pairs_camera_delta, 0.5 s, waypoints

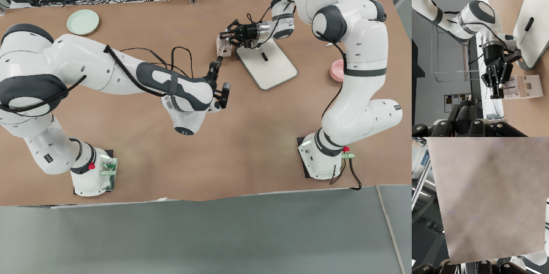R 83 -501 1152, -98 18 -12, 16 97 19, 17. L 52 -304 956, 36 -82 45, -5 47 88, 16. Camera 1078, 0 -33 -94

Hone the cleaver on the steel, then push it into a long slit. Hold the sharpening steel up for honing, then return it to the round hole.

R: position x=+4 y=+2 z=+5 rotation rx=-0.7 ry=-0.3 rz=-1.1 grip=-17 | L: position x=+0 y=+0 z=+0 grip=-16
